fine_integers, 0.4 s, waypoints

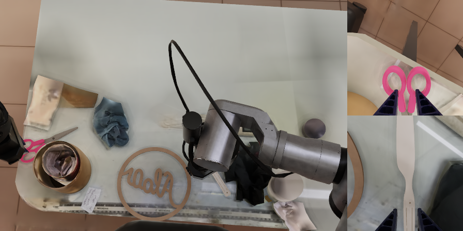R 308 -107 28, 0 0 -100, 57 -82 -1, 25. L 328 365 31, -9 -5 -99, 85 51 -10, 22. Camera 134 -23 1035, 29 2 -96, 6 -100 0
30780,-10736,2796,-29955,-9299,10,2514,32816,36518,3141,-15248,-26850,1371,2224

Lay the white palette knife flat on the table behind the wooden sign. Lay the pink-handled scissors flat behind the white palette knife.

30726,-10787,1036,-29922,-9406,-5,0,32591,36419,1521,-15146,-26906,1379,1484
